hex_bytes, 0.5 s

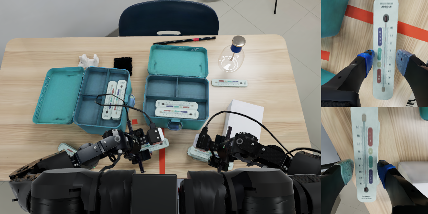R 165 812 154, -22 97 8, 33 0 95, 30. L -47 820 182, 39 91 14, 30 2 -95, 30. Camera 888, -1 93 37, 100 1 0

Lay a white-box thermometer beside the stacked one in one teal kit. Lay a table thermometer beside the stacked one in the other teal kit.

A0B91857A8177B4704CCF8C26F94469C67BA405CD6
